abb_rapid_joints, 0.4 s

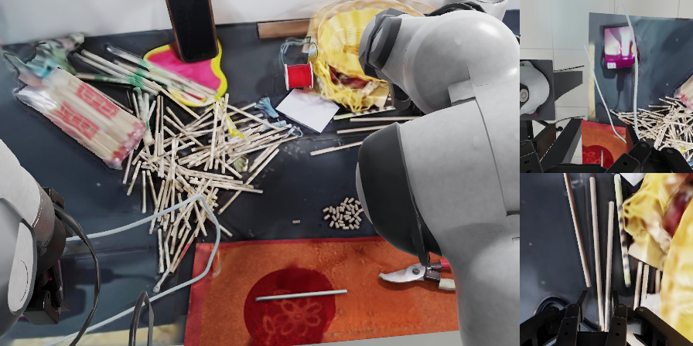R joints 32 36 -37 -119 36 142 -120, 568 -314 18, -2 2 -100, 100 -1 -2, 36. L joints -2 -57 1 -165 0 107 -92, 255 254 273, 0 0 -100, 100 0 0, 88. Camera 30 29 1027, 41 -3 -91, -8 -100 0
T_ROB_R: MoveAbsJ [31.8,35.6,-36.7,-119.1,35.6,141.9,-119.6], vmax, fine, tool0;
T_ROB_R: g_MoveTo 35.8;
T_ROB_L: MoveAbsJ [-1.8,-57.3,0.5,-164.7,0.1,107.1,-92.4], vmax, fine, tool0;
T_ROB_L: g_MoveTo 88.4;

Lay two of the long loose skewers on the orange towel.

T_ROB_R: MoveAbsJ [31.6,36.6,-36.0,-119.3,36.6,144.4,-120.2], vmax, fine, tool0;
T_ROB_R: g_MoveTo 36.1;
